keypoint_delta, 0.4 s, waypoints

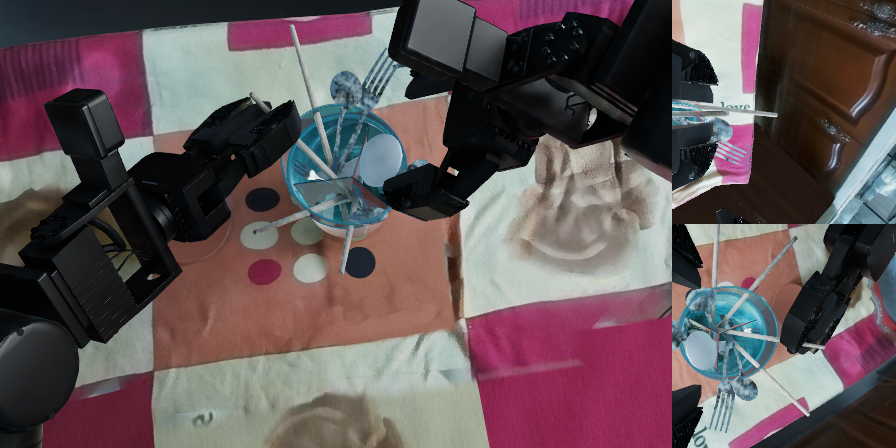R 50 693 264, -53 84 13, 24 0 97, 82. L -63 717 302, 55 40 74, 79 -54 -29, 18. Camera 903, 0 97 26, 100 0 0

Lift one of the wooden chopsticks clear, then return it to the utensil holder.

R500500500500500500500500500 L501500501487510505516491494
